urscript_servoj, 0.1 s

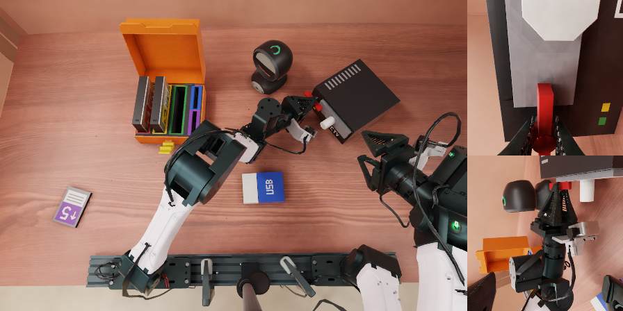R joints -24 45 35 -33 -41 58, 257 -247 212, 78 37 -51, -46 -22 -86, 72. L joints -39 145 79 56 19 93, 447 -185 67, 51 -85 -14, -7 12 -99, 17. Camera 58 28 787, 31 1 -95, -1 -100 -2
servoj([-0.4145, 0.7805, 0.6158, -0.5772, -0.7211, 1.0209]) # right
rq_move(55) # right
servoj([-0.6863, 2.5226, 1.3780, 0.9820, 0.3386, 1.6316]) # left
rq_move(206) # left

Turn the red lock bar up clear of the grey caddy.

rq_move(54) # right
servoj([-0.6859, 2.5226, 1.3753, 0.9815, 0.3366, 1.5191]) # left
rq_move(249) # left
